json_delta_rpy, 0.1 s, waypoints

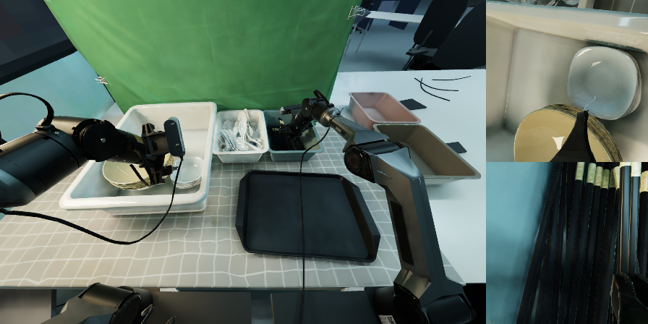R 587 -172 57, 41 10 -90, 24 -97 1, 10. L 310 241 217, 58 -10 -81, -81 -23 -55, 59. Camera 2 37 545, 66 1 -75, -1 -100 -2

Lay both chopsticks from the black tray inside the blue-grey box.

{"right": {"position": {"x": 4.5, "y": 8.8, "z": -17.1}, "rotation": {"roll": 0.5, "pitch": -0.2, "yaw": 1.0}, "grip": 0.00}, "left": {"position": {"x": 0.3, "y": 0.4, "z": 0.8}, "grip": 0.60}}
